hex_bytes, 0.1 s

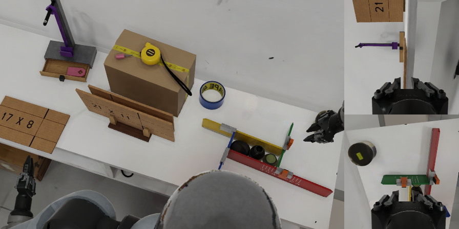R 404 1135 494, -30 94 14, -41 0 -91, 30. L -469 1298 476, 0 -1 100, 1 100 1, 25. Camera 1300, 0 90 44, 100 0 0

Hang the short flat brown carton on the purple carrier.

800800800800800800B4480880085C800800800C28
